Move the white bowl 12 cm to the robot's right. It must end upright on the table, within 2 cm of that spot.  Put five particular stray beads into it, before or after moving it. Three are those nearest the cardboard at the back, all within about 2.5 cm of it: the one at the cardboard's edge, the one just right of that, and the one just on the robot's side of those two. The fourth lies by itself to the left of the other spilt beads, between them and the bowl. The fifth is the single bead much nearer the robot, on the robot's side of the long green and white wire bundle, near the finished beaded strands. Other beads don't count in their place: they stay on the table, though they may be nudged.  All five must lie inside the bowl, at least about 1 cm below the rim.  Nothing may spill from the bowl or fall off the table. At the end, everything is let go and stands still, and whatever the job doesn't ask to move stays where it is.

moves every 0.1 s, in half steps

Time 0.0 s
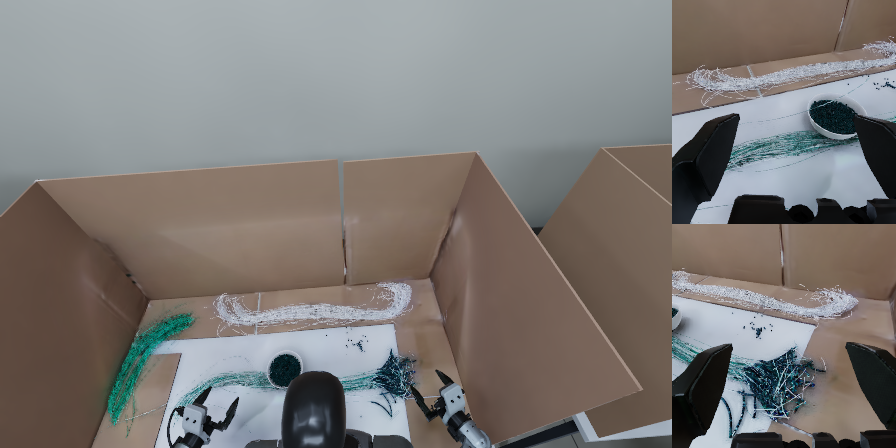C547 R557726315455526585589507545081e551727242 L420728306531526592595497469082e439737244

R478506514495496498495
R453512528490492498495
R433518537483488496488
R427522539481488497490
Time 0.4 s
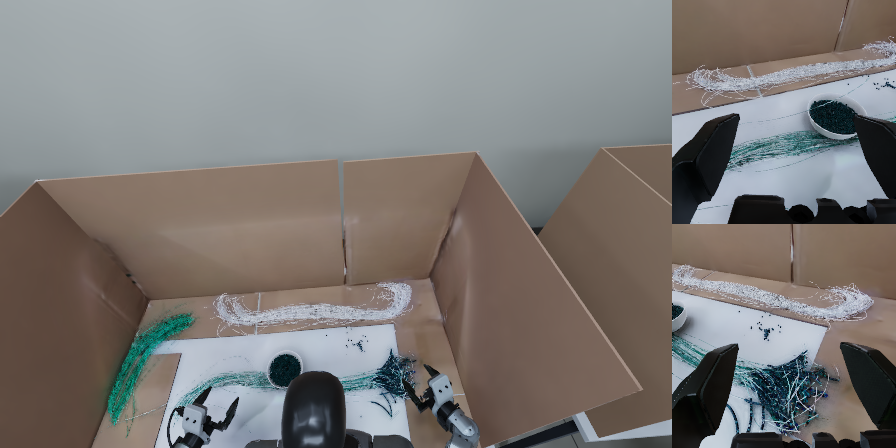C547 R549728320451531581587508549071e553727245 L420728306531526592595497469082e439737244

R429522538481488497495
R428524534481488497491
R425526533481488497491
R424526530480488498495
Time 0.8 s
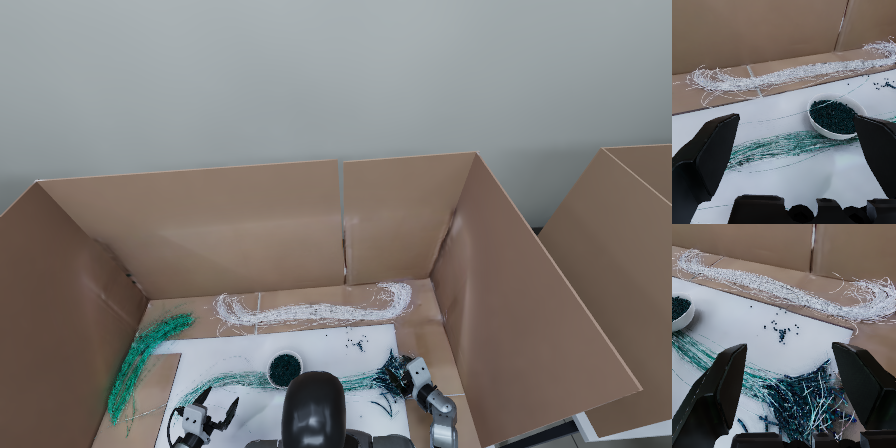C547 R537731328447540575584510554060e557729255 L420728306531526592595497469082e439737244

R423528528479486496490e517502573
R421530524479486496491e512500575
R420532520478486498495
R419532519478488498491
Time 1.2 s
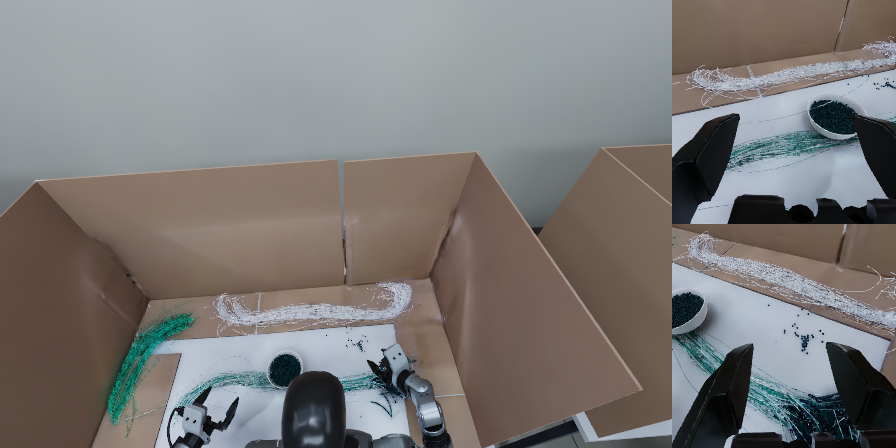C547 R523734333443548567580514559049e557730269 L420728306531526592595497469082e439737244

R423532517476490495492
R424534514478488494500
R422536511477490492494e476492568
R420534510477492492494
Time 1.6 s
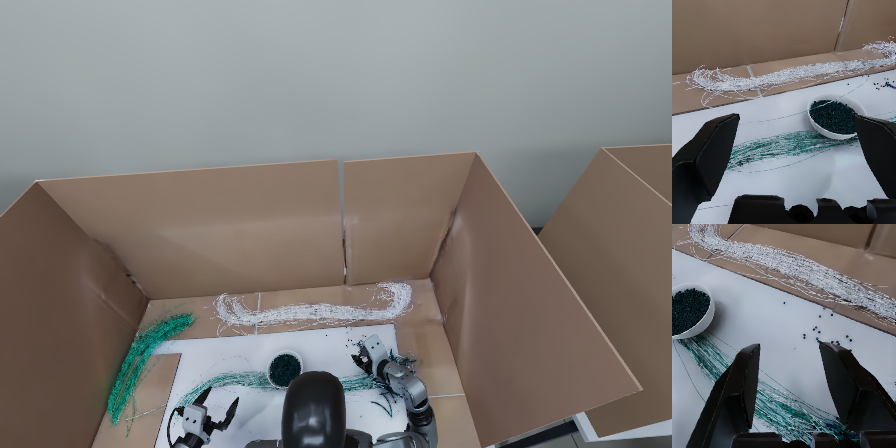C547 R511739338443557559579517560040e551732284 L420728306531526592595497469082e439737244

R414526506477490497500
R413526504480490498493
R417528504481490495494
R418526506482492492500
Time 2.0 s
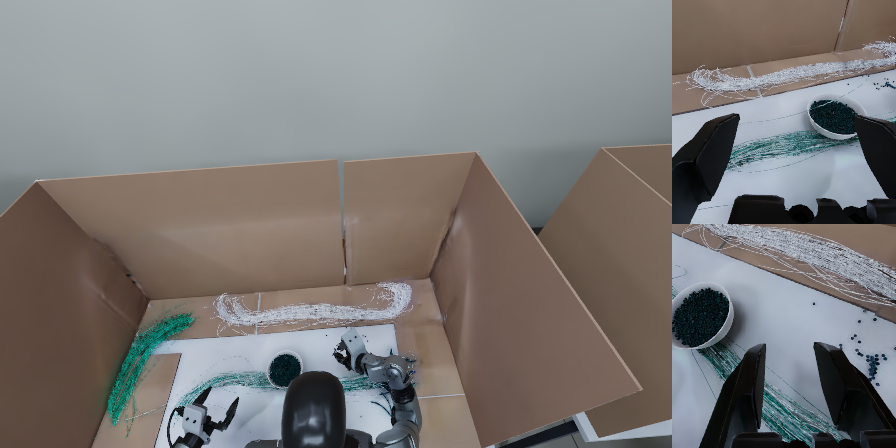C547 R496743340442564550577523560033e543731293 L420728306531526592595497469082e439737244

R418524506482492492494
R416524502482492494494e460482540
R419524503484492494500e468476537
R421520503485492495494
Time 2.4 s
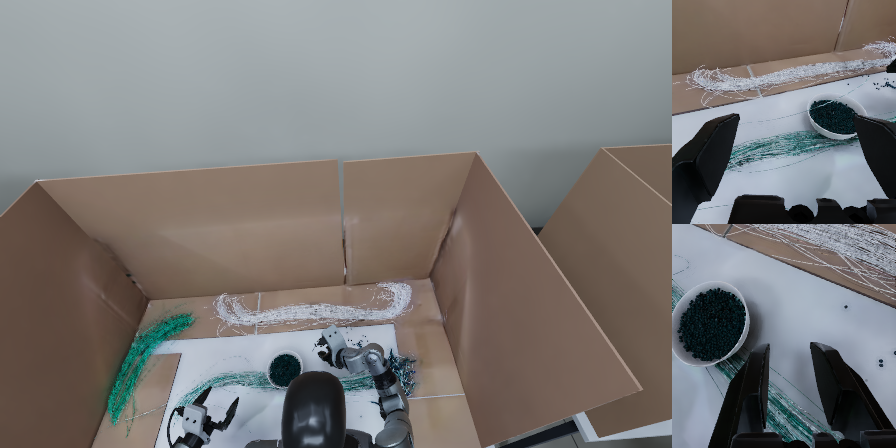C547 R482748341443571540575527560027e535728300 L420728306531526592595497469082e439737244

R424516499486494497495
R441514503491496495500
R453510507494498496500e478476524
R464504506497496497500e490476522
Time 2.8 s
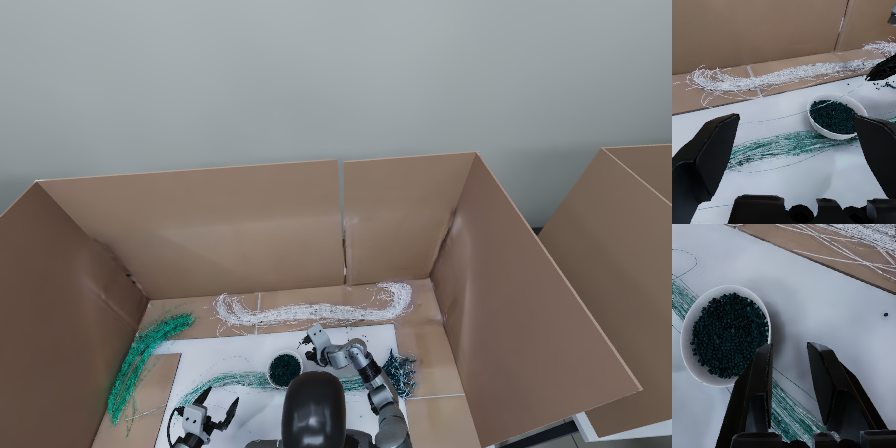C547 R473752341445576535576529559023e529726304 L420728306531526592595497469082e439737244

R466500501
R466496497496494502500
R470494502
R476492506
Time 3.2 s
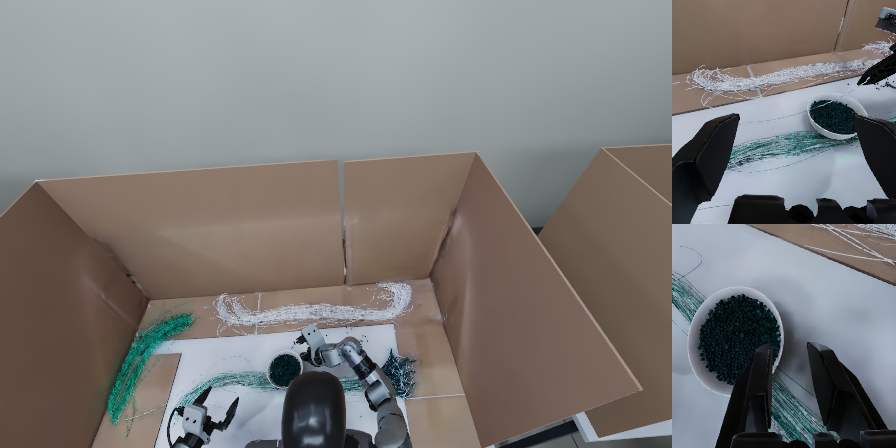C547 R469753341444577531575531559023e527724305 L420728306531526592595497469082e439737244

R478492505502498499500
R478490505
R476490506500496500500
R481490506e493482514
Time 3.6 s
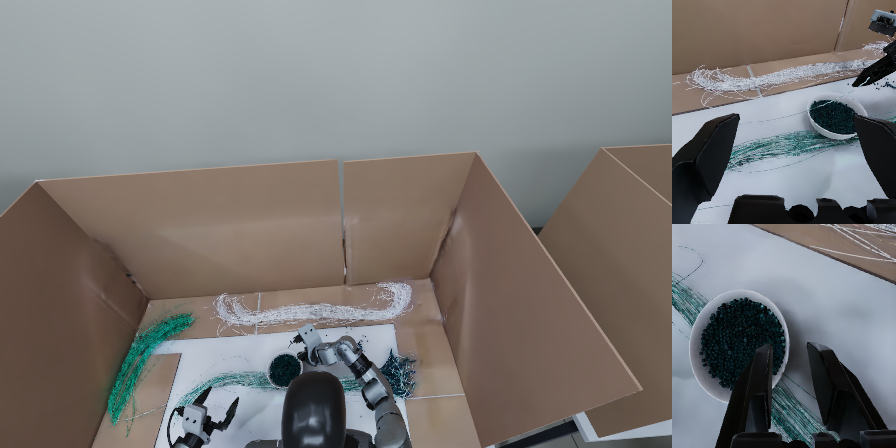C547 R466754341445578530575531558023e525723306 L420728306531526592595497469082e439737244

R484490504
R487488499
R487484499
R488482498503496503500
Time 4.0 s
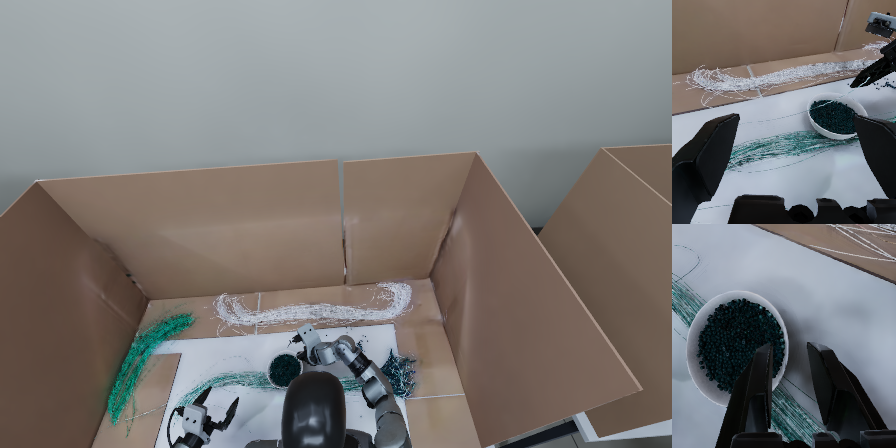C547 R466754342445578529575531558023e525722307 L420728306531526592595497469082e439737244

R489482500503496503500
R491488499
R494492500
R497496499
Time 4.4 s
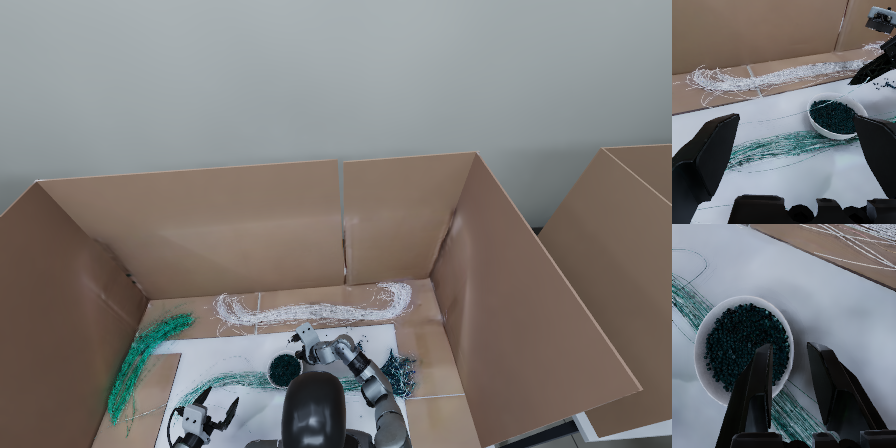C547 R465753342444578530574531559023e524721307 L420728306531526592595497469082e439737244

hold
hold
hold
hold
R497514499
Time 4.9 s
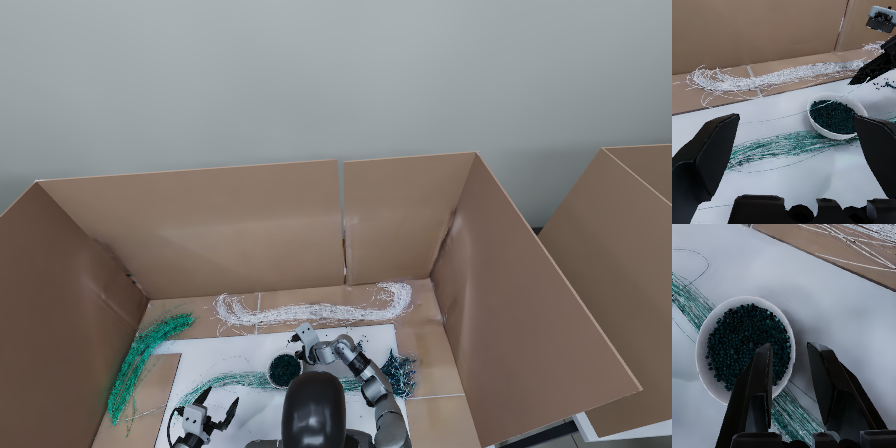C547 R465753341444577529574531560023e524721307 L420728306531526592595497469082e439737244

R496528500
R495538504
R497544503
R498542501
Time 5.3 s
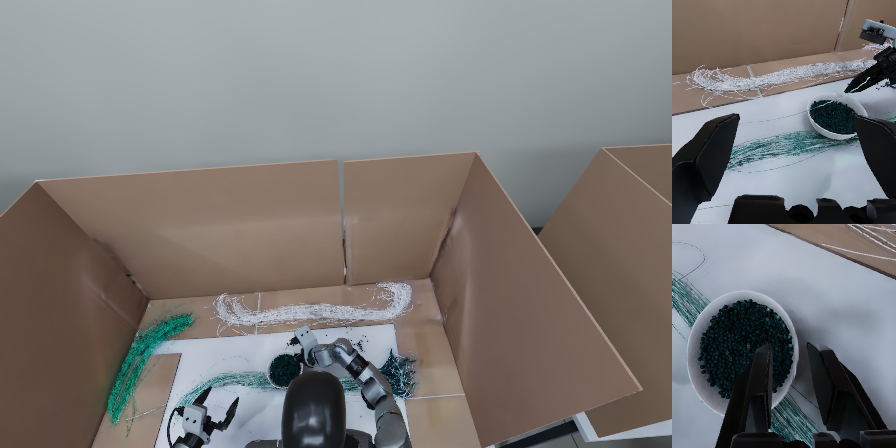C547 R463758341443577529573532560023e524722306 L420728306531526592595497469082e439737244

R498538501
R500530500
R501520502
R503510503
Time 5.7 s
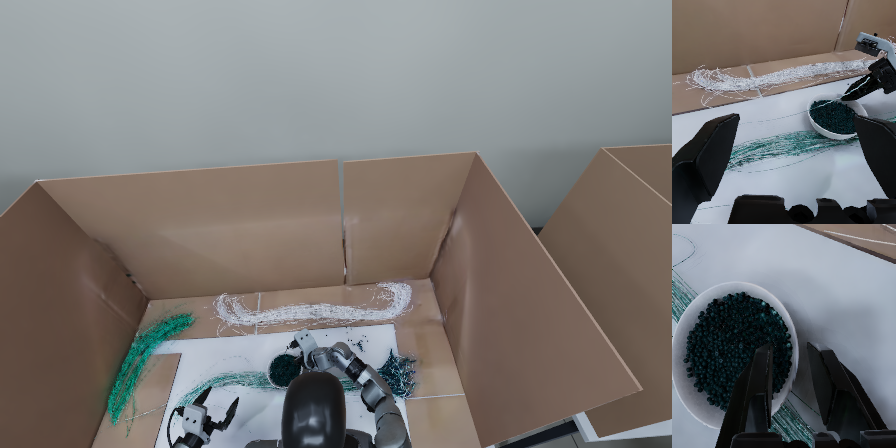C547 R462762340443577529573532560023e524724305 L420728306531526592595497469082e439737244

R503506503501502497476
R503504503501502497476
R503504503501502497490
R503504501
